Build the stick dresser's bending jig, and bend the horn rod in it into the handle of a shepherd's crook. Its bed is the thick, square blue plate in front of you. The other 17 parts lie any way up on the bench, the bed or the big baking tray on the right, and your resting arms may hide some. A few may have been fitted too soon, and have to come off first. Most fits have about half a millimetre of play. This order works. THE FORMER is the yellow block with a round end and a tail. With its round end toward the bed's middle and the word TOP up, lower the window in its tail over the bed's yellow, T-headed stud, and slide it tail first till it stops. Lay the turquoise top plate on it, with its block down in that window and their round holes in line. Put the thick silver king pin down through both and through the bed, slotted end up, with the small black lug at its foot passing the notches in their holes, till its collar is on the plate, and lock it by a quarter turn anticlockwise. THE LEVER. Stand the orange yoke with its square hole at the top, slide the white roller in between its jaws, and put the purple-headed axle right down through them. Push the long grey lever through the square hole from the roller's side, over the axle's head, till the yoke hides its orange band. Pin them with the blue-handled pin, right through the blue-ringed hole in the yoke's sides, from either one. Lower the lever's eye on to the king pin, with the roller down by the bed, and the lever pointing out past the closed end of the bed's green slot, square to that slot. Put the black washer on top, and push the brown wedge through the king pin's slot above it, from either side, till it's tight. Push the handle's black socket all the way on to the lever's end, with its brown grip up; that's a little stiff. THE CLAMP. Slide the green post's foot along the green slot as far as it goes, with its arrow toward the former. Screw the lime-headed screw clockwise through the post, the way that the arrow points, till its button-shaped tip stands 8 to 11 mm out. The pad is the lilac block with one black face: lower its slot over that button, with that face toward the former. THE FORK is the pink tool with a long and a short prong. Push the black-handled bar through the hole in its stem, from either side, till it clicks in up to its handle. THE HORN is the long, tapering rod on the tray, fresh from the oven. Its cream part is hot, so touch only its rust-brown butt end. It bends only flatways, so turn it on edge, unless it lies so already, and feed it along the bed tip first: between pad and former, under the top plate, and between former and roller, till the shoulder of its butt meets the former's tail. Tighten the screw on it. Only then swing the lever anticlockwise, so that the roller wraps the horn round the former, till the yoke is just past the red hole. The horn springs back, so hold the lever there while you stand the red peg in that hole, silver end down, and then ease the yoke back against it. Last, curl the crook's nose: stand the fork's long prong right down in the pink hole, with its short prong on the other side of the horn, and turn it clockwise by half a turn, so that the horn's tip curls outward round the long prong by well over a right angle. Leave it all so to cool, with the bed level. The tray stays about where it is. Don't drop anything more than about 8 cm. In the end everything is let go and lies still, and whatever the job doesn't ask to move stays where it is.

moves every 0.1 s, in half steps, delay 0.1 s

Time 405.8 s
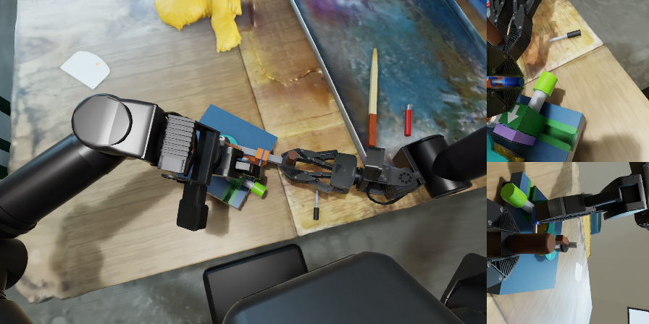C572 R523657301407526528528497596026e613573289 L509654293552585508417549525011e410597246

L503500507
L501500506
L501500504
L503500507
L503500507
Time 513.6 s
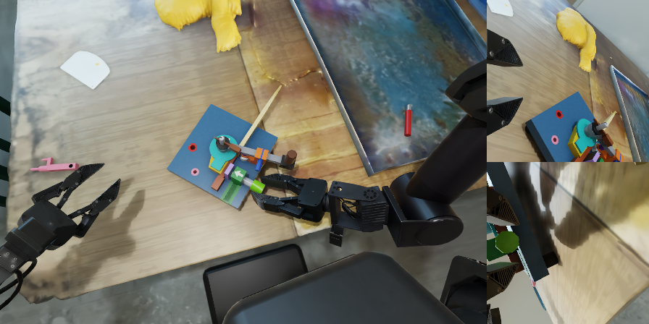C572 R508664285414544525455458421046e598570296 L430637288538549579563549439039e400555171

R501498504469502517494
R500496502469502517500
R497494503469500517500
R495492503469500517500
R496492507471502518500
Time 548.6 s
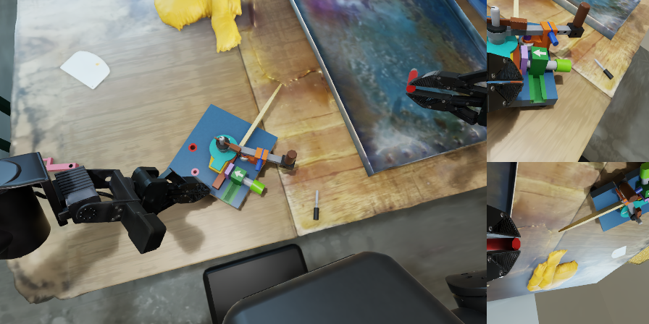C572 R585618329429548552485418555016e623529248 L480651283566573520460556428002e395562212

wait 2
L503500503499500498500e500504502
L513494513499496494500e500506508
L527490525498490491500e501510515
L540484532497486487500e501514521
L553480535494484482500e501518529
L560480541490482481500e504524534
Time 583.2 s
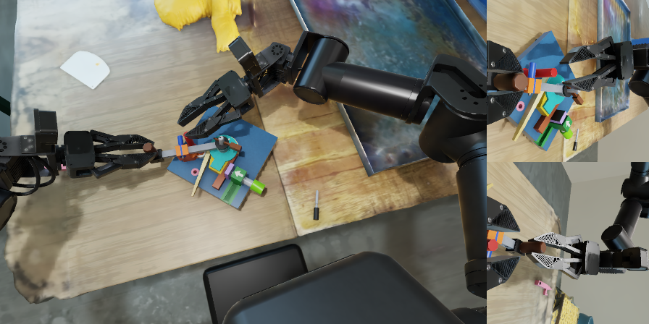C572 R466638313418528450448500586031e586600297 L449645304582551525530499405022e391591204

R500496502
R500496502
R500496502
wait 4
L500500502
L501500504
L501500506
L501500506
L501500506
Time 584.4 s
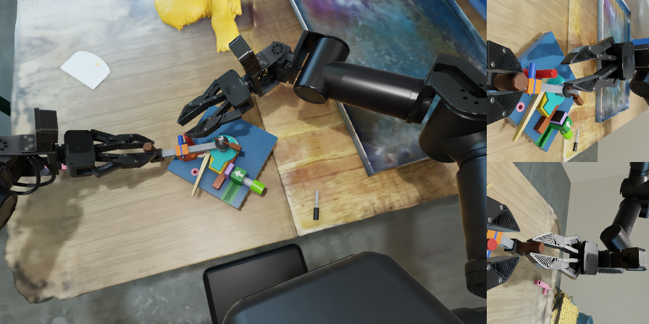C572 R466638313418528450448500586031e586600297 L449646305582551525530499405022e391591205

L501500506
L501498506
L501498506
L500498508
L500498508
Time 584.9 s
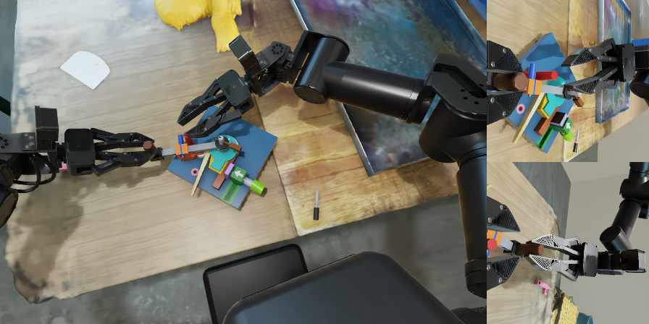C572 R466638313418528450448500586031e586600297 L449646306582551525530499405022e391592206

L500498508
L500498508
L501496506
L501496504
L501496504
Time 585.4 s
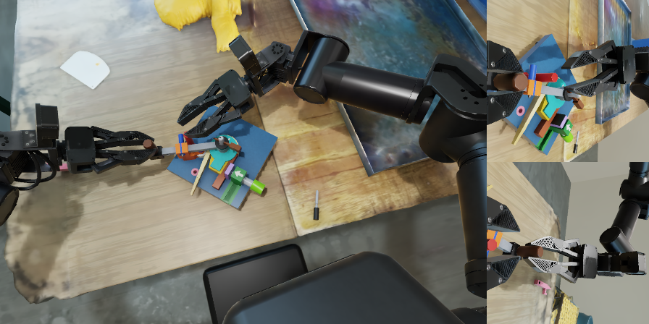C572 R466638313418528450448500586031e586600297 L449646307582551525530499404022e392592207

L501496504
L501496504
L501498504
L501498504
L501496504
L501496502500500500524
L501498502500500500524
L499496504502500500522
L495498505502500500509
L495498503
hold
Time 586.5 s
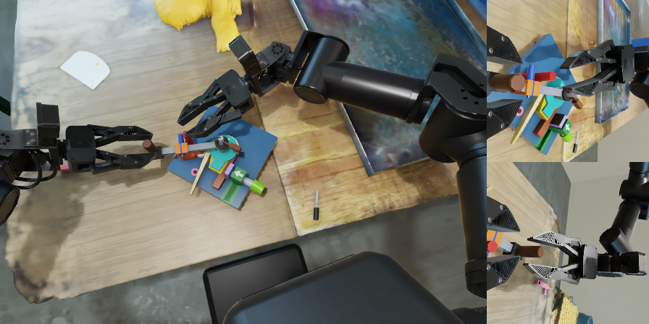C572 R466638313418528450448500586031e586600297 L449646307583551525529499404045e392592207

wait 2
L498494500
L499486498
L499468498
L500452500
L500442502
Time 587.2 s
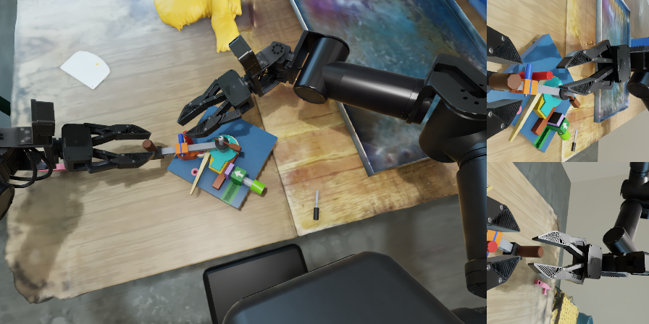C572 R466638313418528450448500586031e586600297 L449641307582551524529499404045e391591206

L500442500
L500464500
L500486502
hold
hold
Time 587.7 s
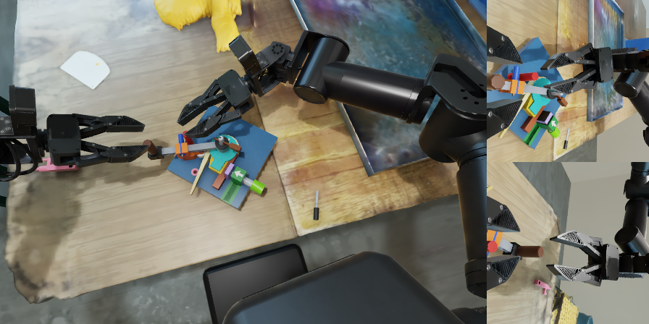C572 R466638313418528450448500586031e586600297 L449633307582551525529500404045e391588205

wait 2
L479488495e499494494
L436462485e496484481
L419454485502496499500e497482477
L449470496504496499500e498488483
L486492499
hold
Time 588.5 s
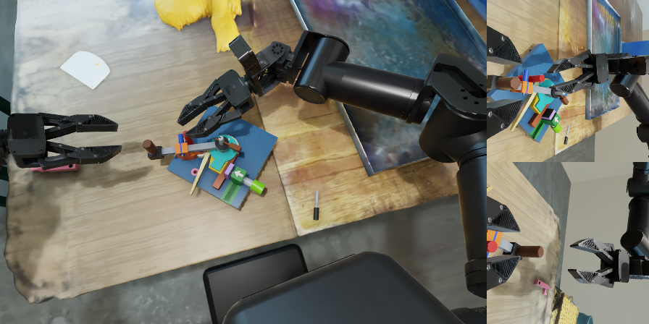C572 R466638313418528450448500586031e586600297 L438627304583550525529500404045e390586202

hold
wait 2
L500510500497500503500e500500502
L498536501495502511500e501498513
L493570503491504522500e502496525
L485596503488506534500e504492536
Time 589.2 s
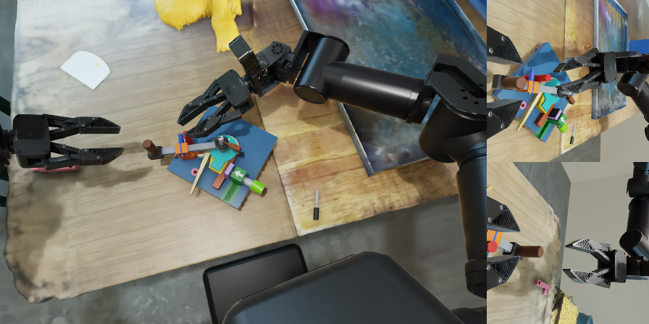C572 R466638313418528450448500586031e586600297 L437635304579557522528499404045e391585205

L471612501485510546500e506488546
L449620498483512554500e508480553
L424616499485512562500e512472556
L394602496486512569500e514466553
L369576498489514571500e517460551
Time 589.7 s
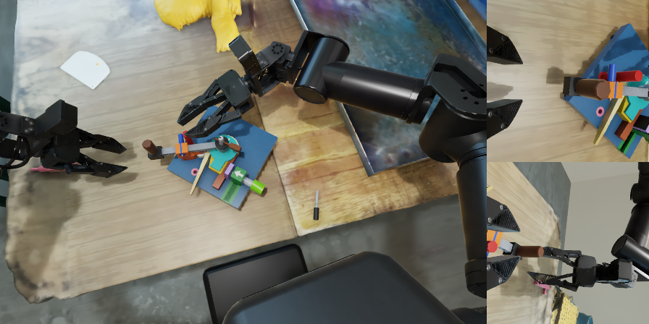C572 R466638313418528450448500586031e586600297 L420665302541591505520497402045e393580216

L350546502491514574500e518456545
L341514504493512572500e518454539
L348488508495512565500e517454531
L364472509497510555500e515458524
L393466510499508541500e513468515
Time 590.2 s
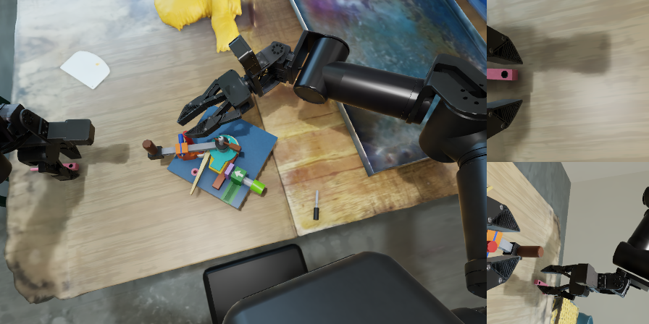C572 R466638313418528450448500586031e586600297 L383670302483599498510499400045e397571225

L435474505500504525500e508480508
L473486502502502511500e503490503
L494496501
hold
hold
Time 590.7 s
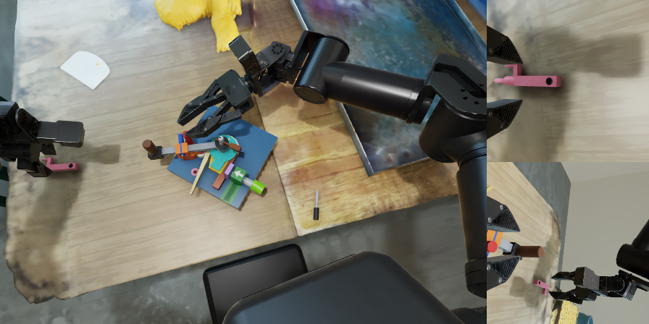C572 R466638313418528450448500586031e586600297 L374667303473596498508500400045e398567226

hold
L498508501
L498514501
L496512499
L498512500
L498514500
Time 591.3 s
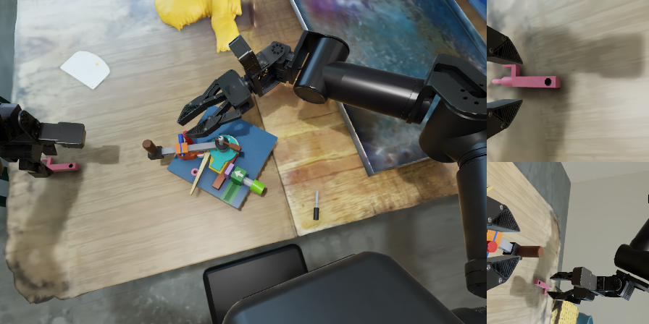C572 R466638313418528450448500586031e586600297 L374669303473596499507501400045e398568227

L498514500
L498512500
L498512500
L500512500
L500510500
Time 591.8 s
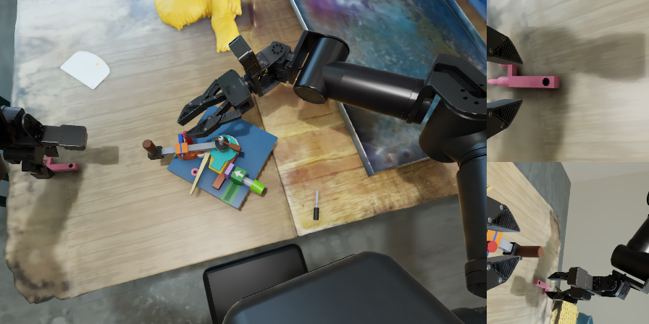C572 R466638313418528450448500586031e586600297 L373672303472596499507501400045e398569228

L500508500
L500508500
L500508500
L502506500
L501506502
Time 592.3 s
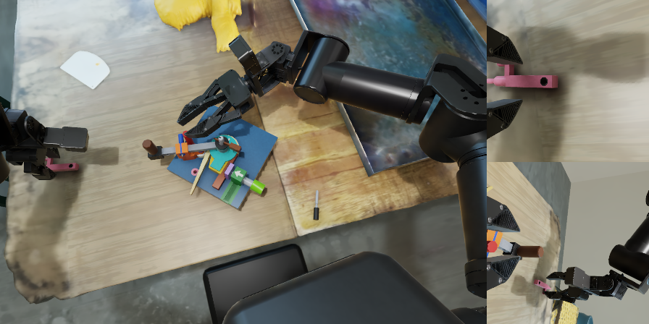C572 R466638313418528450448500586031e586600297 L373673303472596498507500400045e398570228

L500506502
L500506500
L500504500
L500506500
L500506500
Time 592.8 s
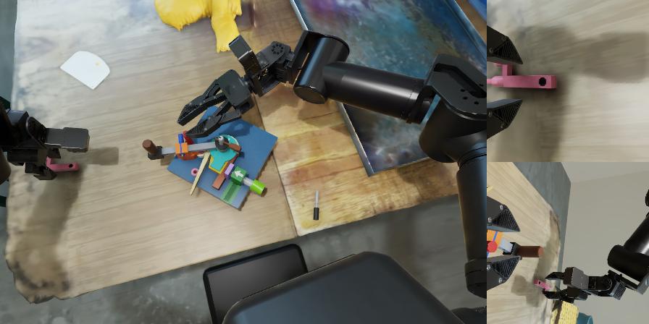C572 R466638313418528450448500586031e586600297 L373674303472596499507501400045e398570228

L502506500
L502506500
L500506502
L500506500
L500504500
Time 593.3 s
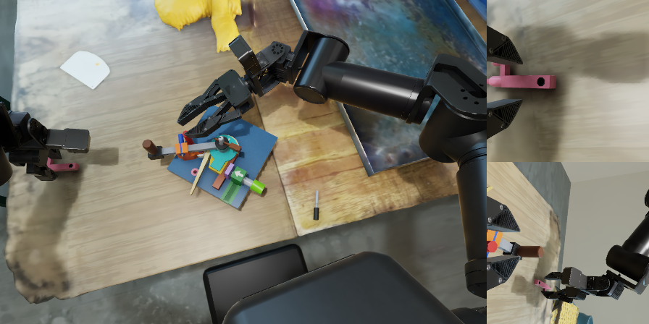C572 R466638313418528450448500586031e586600297 L372676303472596499507501400045e398571229

hold
hold
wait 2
L500502500500500498460
L500502500500500500460
L500500500500498500464
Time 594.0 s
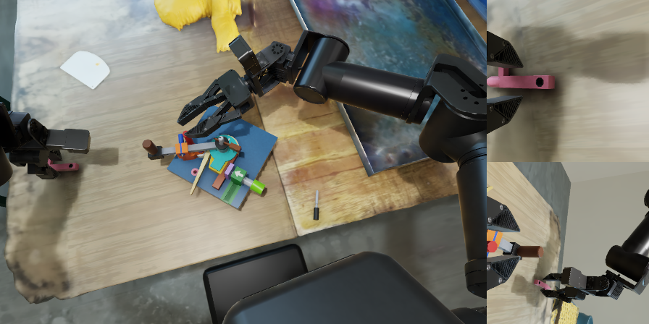C572 R466638313418528450448500586031e586600297 L372676303473596499507501400016e398571229

L502500500500500500484
L502500500500500500485
L500500500500500500485
L500500500500500500485
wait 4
L500492500
L500484500
L498458501
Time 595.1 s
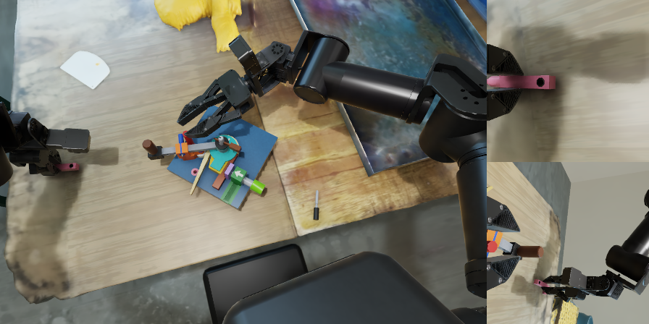C572 R466638313418528450448500586031e586600297 L373675303473596498508500400016e398570228

L498438501
L497426505
L495424503
L495424503
L495424503
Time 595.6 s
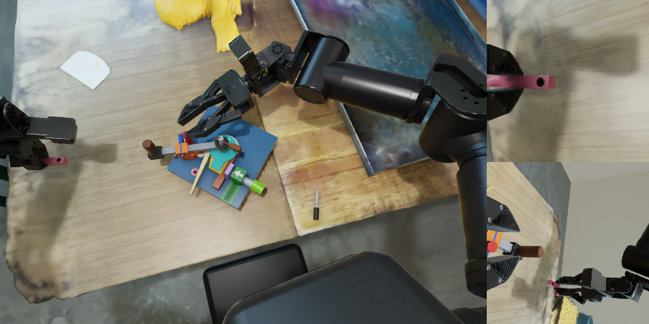C572 R466638313418528450448500586031e586600297 L373659303473596498508500400016e398565224

L497426503
L495426503
L497454503
L497480505
L496496501
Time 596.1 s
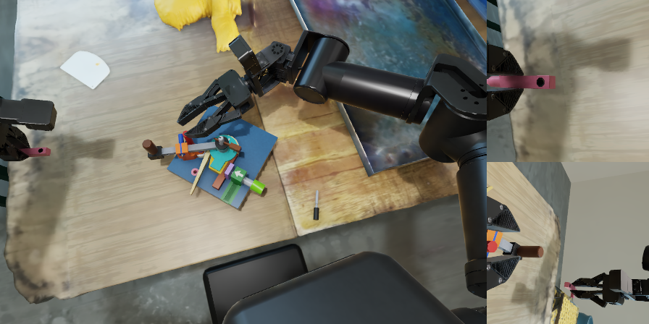C572 R466638313418528450448500586031e586600297 L373646303473596499507501400016e398561221

hold
hold
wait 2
R500500502500502502500e502504499
R504498507493506503500e510514494
R509496512486512505500e521524489
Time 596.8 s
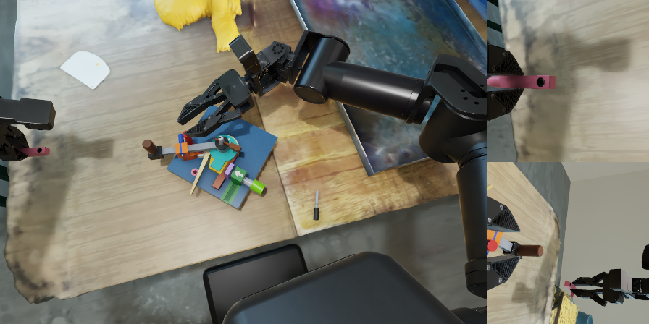C572 R466638314417526451450501586031e588602296 L373646303473596499508501400016e398560221

R518494521480518506500e535534483
R530496530474522506500e545542476
R542496539470528507500e557548468
R559502547468532505500e567548458
R576506551469534503500e573546449
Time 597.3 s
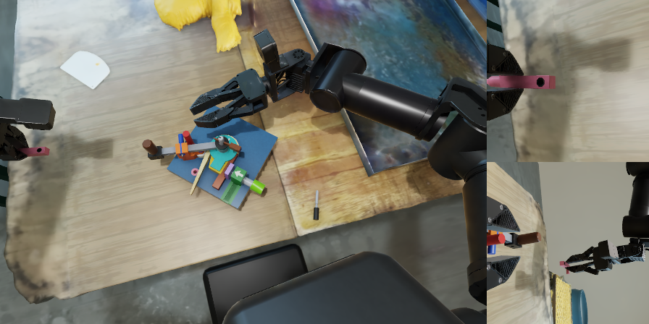C572 R475637323407513466469520593031e600610289 L372646303473596499508501400016e398560221

R592512554469536501500e579540442
R609520552470536497500e582532437
R621526545473534492500e581522433
R627526536476532486500e582510429
R629528526479530483500e578498430
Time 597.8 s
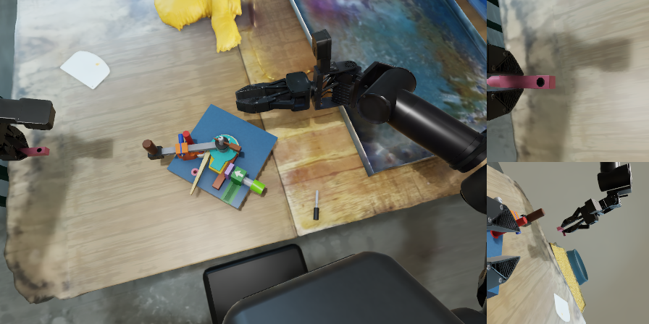C572 R502642335401514493499543590031e619616275 L372646303473596499508501400016e398560221

R630528514482526479500e573486433
R625528502485522476500e566476437
R612522493487518474500e558470444
R600520486491514475500e550464452
R585516481493510476500e543462459
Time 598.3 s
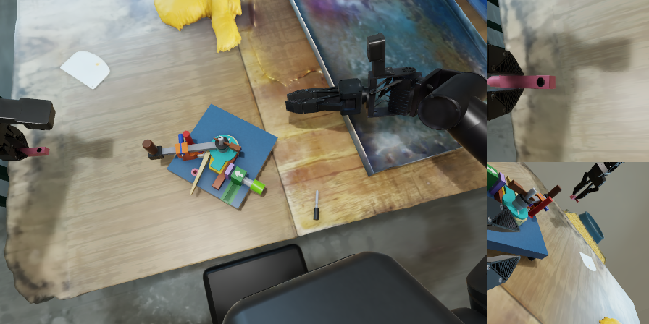C572 R532648336406534508526551582031e634611261 L372646303473596499508501400016e398560221

R571516478493508476500e532464468
R554510480494504480500e524468477
R537506484497502485500e516476485
R521504490498502491500e511486490
R508502494e505494495
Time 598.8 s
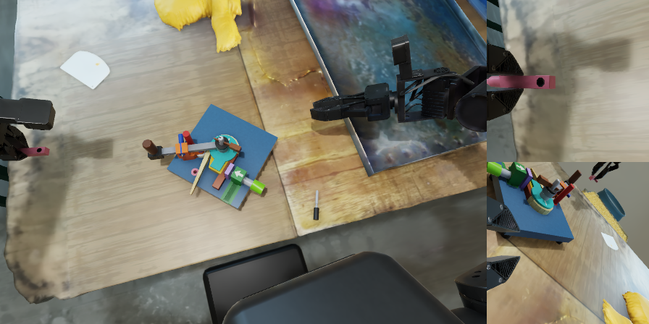C572 R544650332413548510537549579031e640604255 L372646303473596499508501400016e398560221

R503502497
hold
hold
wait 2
L513500505499504498490e501500504
L544500523498512489490e505504515
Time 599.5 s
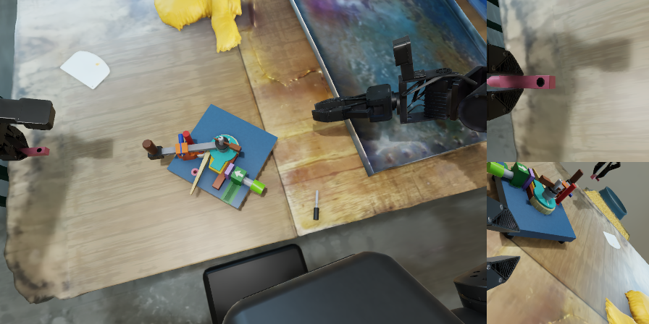C572 R544650332413549510537550579031e641604255 L373646303473596499507501400016e398561223

L590500544498526481490e509508531
L632500558498536473490e514514544
L668496564496546464490e518522556
L691490561497552458490e523530561
L706484552503556453490e525538561
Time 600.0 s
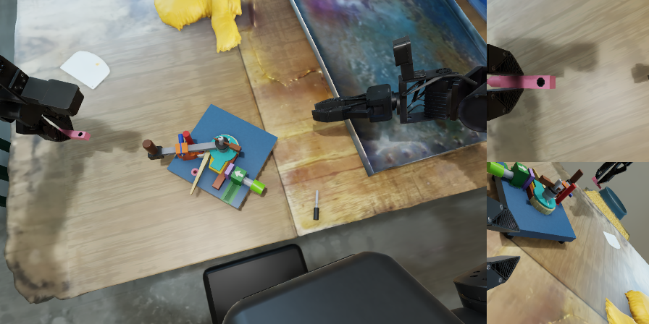C572 R544650332413549510537550579031e641604255 L408643317500600502473502404016e401565231

L705476538505558452490e526544557
L690468524507556452490e526548555
L668464512508550455490e526548549
L635464503507540461490e522544538
L599470498507530469490e518536529
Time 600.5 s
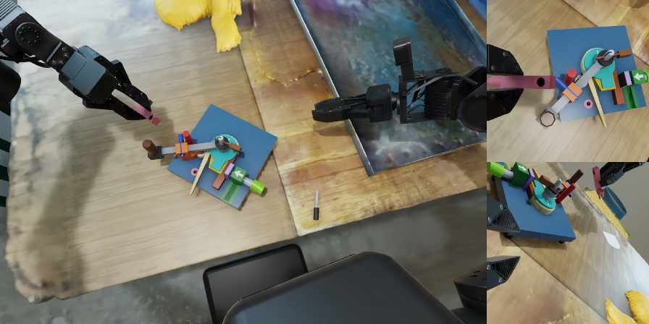C572 R544650332413549510537550579031e641604255 L452632323539592500438527426016e407573243

L560484500505518481490e510524517
L525496498500506492490e504512507
L509500498
L504500499
L504502499
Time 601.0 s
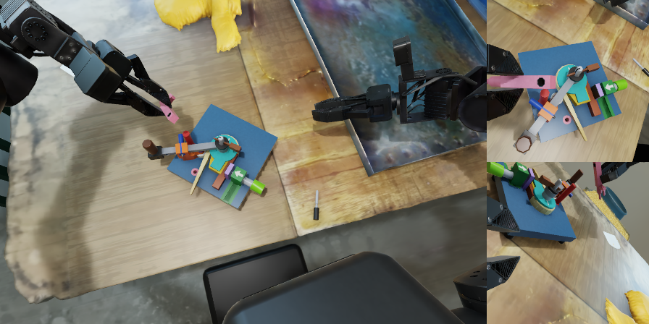C572 R544650332413549510537550579031e641603255 L459630323547588499435533431016e409577246

L504502499
L504500499
L504500499
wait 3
R503500503502500499500e500498498
R516500512505502497500e505492495
R534500522510506494500e511482490
R550498532514508491500e514472485
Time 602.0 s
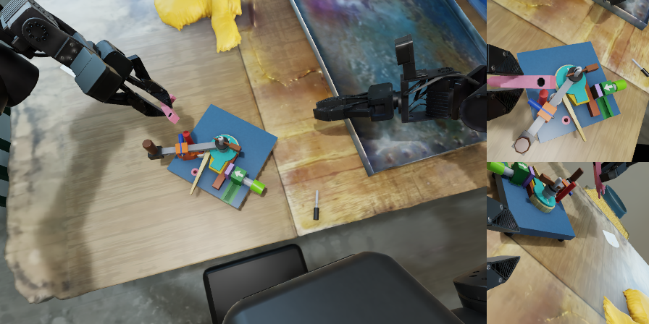C572 R547649334414550513539546580031e642601254 L459630323547588499435533431016e409577246

R561496537519508488500e516462483
R563492539522506485500e515452487
R558486540524502483500e514444493
R546480540527496482500e508440502
R529476533529490480500e502436511
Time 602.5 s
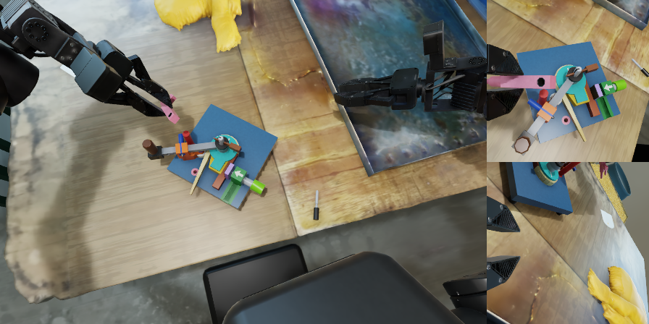C572 R560644345421555527545522586031e645590253 L459630323547588499435533431016e409577246

R502472527529484480500e495436519
R472474516529476482500e486440534
R441480505528470486500e477448544
R418484491525464491500e472458551
R395488475522460495500e466470558
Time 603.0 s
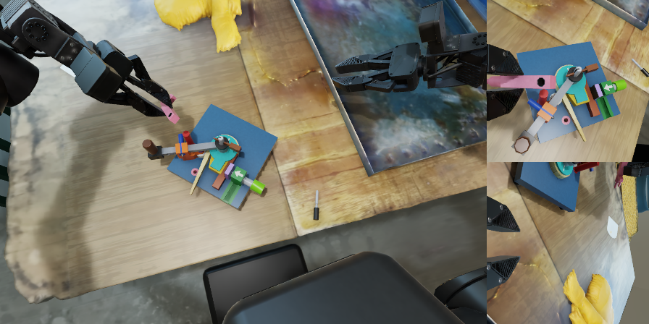C572 R550635349422557525525491596031e641577260 L459630323547588499435533431016e409577246

R382498458518458500500e461484561
R375500444515456506500e459496560
R380504435510458509500e458506556
R389502431508464510500e460514550
R405502431506468512500e466518541
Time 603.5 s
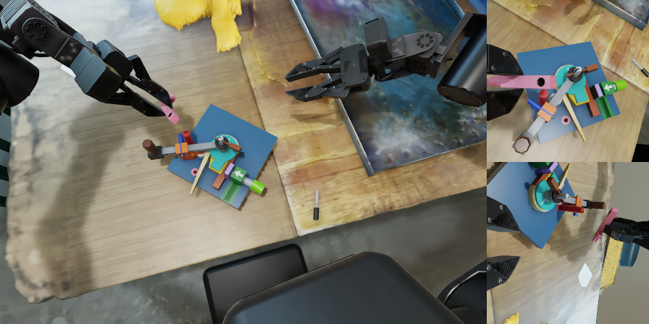C572 R519633335413550503490478597031e632574274 L459630323547588499435533431016e409577246

R422500437504472511500e469518534
R445502452502480509500e478516526
R469502474501490504500e487512513
R490502491e495506505
hold
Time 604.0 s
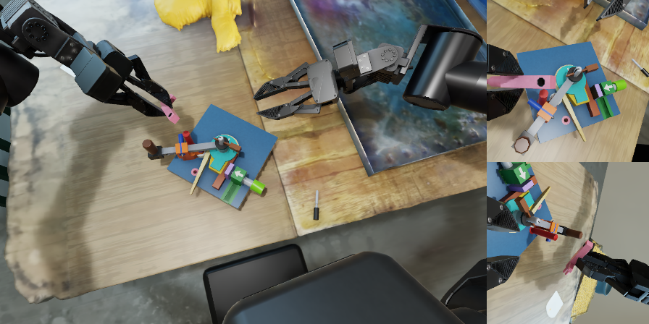C572 R507632325411544490478475594031e626577280 L459630323547588499435533431016e409577246

hold
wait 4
R492498506506498501500e492498506
R470488516520490501500e472488524
R439476523541478499500e442476544
R410462518558466499500e417464557
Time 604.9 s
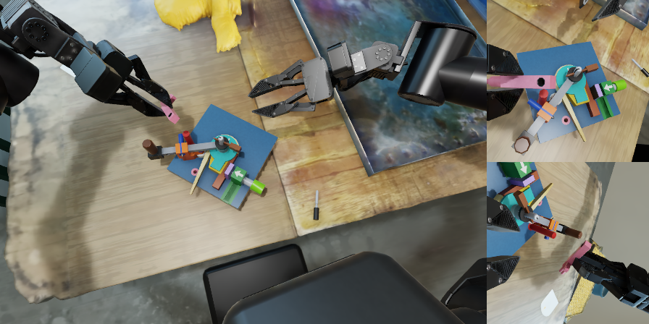C572 R501630327411545491471460587031e620574284 L459630323547588499435533431016e409577246

R392456504564458500500e398456558
R387458484566452501500e387450552
R395468465562448500500e384452539
R412478455552452498500e393456526
R436490458538460496500e414466515
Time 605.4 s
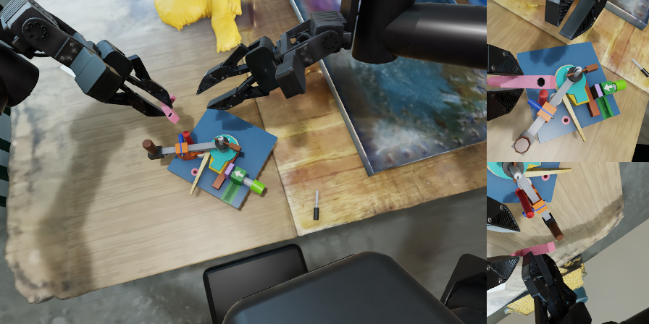C572 R475621321417552480444425535031e597565295 L459630323547588499435533431016e409577246

R463496473523474497500e445478508
R485500494511492498500e477490501
hold
hold
hold
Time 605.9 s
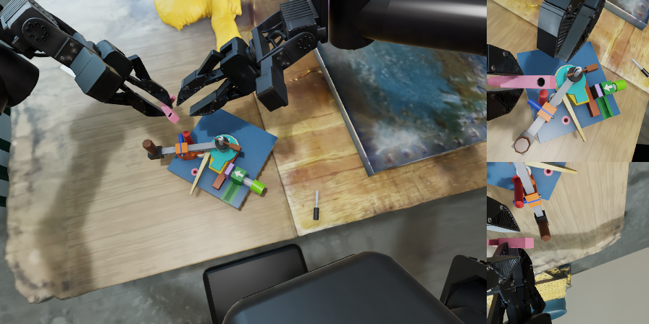C572 R470620318420555477440422521031e588561296 L459630323547588499435533431016e409577246

hold
R499504498
R493508494
R487508493499500498500
R486510491
R487510493
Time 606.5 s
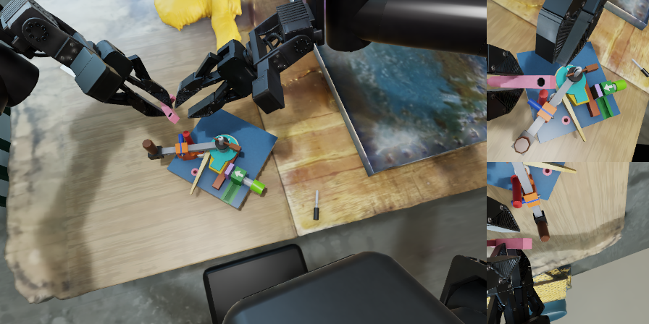C572 R468621317420556477440423521031e587561296 L459630323547588499435533431016e409577246

R489508493
R491506494
R493506494
R491506496
R491508496
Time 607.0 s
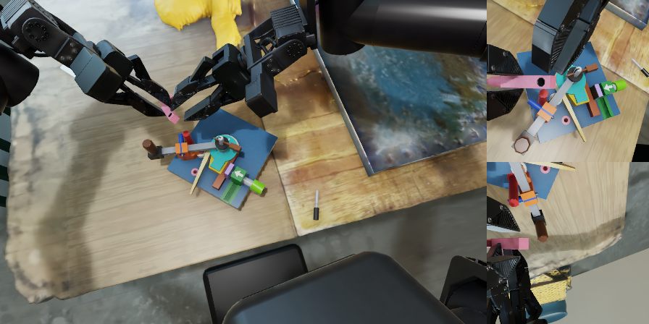C572 R466623316420556477440423522031e585561297 L459630323547588499435533431016e409577246

R491506496
R492504498
R492504498
R494504499
R494502499
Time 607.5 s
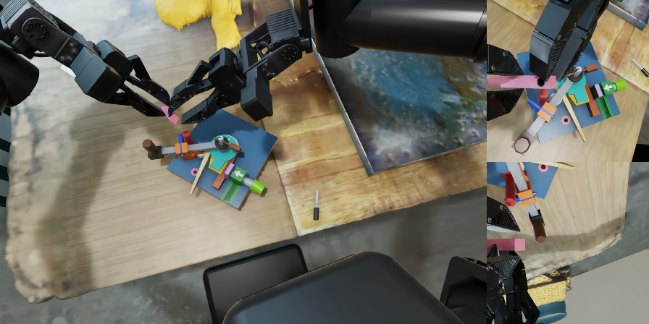C572 R465624315421556477440423522031e584562297 L459630323547588499435533431016e409577246

R494502499
R492502498
R494502501
R496502501
R496502499
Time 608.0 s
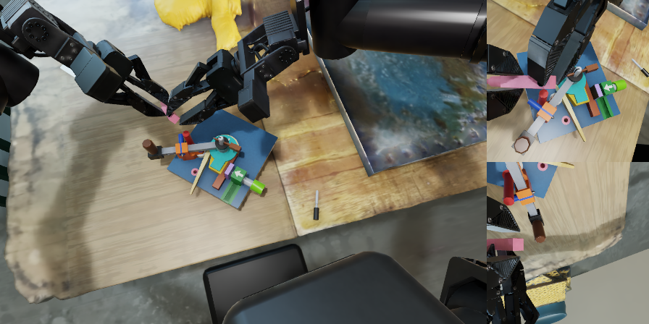C572 R464625315421556477440423522031e583562297 L459630323547588499435533431016e409577246

R494502499
R493502496
R493504496
R494502499
R494504499
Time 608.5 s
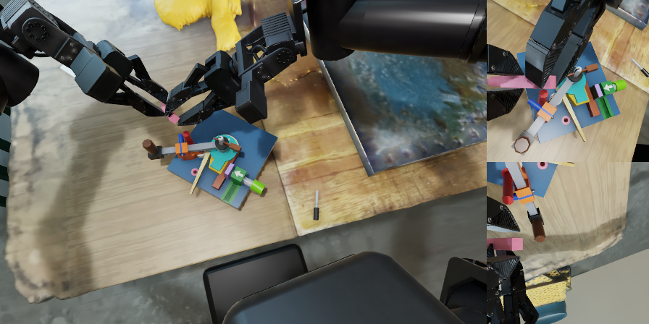C572 R463626314421556477440423522031e582562297 L459630323547588499435533431016e409577246

R494502499
hold
hold
hold
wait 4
R500500500500500500470
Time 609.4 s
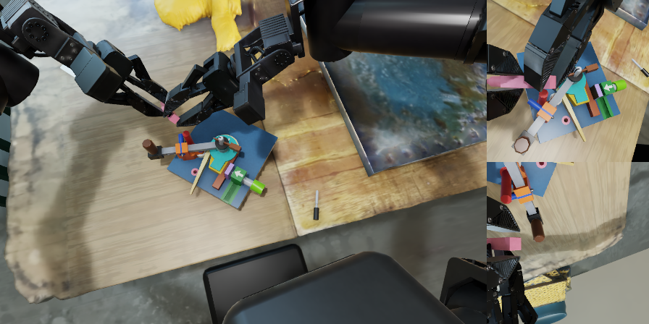C572 R462626314420556477440423522031e582563297 L459630323547588499435533431016e409577246

R500500500500500500470
R500500500500500500478
R500498502500500500485
R500498502500500500485
R500498500500500500485
R500500500
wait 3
L500500500500500500522
L500500500500500500522
